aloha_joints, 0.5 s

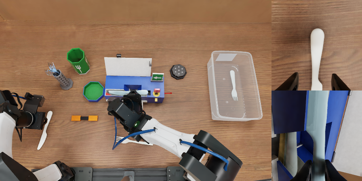R joints 53 95 47 -2 43 -59, 325 -18 98, 82 -5 -56, 57 12 82, 16. L joints 34 80 49 -49 7 40, 220 374 67, 17 -3 -98, -12 -99 1, 40. Camera 53 -32 861, 35 1 -94, -1 -100 -1
[0.600, 1.404, 0.851, -0.855, 0.117, 0.703, 0.43, 0.923, 1.655, 0.821, -0.039, 0.754, -1.030, 0.18]

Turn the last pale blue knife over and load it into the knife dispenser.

[0.600, 1.404, 0.851, -0.855, 0.117, 0.703, 0.43, 0.939, 1.742, 0.803, 0.060, 0.761, -1.007, 0.10]
